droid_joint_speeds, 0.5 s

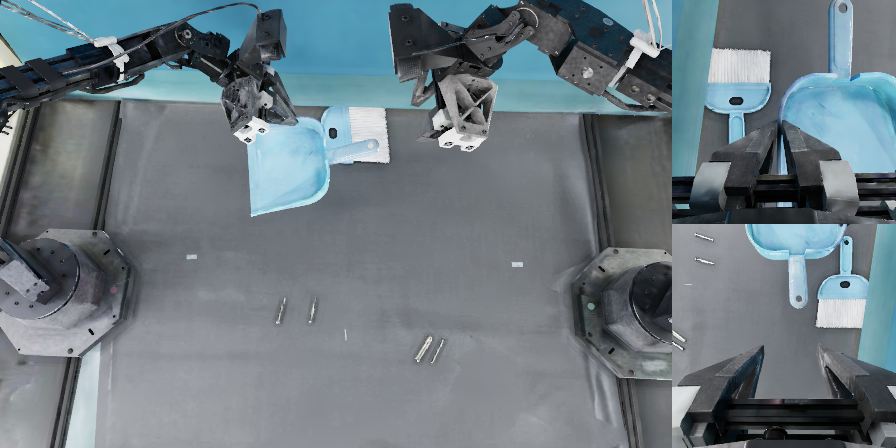R joints -35 2 -1 17 71 -44, 196 -80 264, -4 41 -91, 99 11 0, 48. L joints 51 6 22 -50 48 74, 258 103 150, -8 -67 -74, -98 -6 17, 2. Camera -180 10 881, 34 2 -94, 4 -100 -1

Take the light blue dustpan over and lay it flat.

[0.00, 0.00, -0.01, 0.00, 0.01, 0.00, 0.29, 0.37, -0.20, 0.29, -0.01, 0.20, 0.36, 1.00]
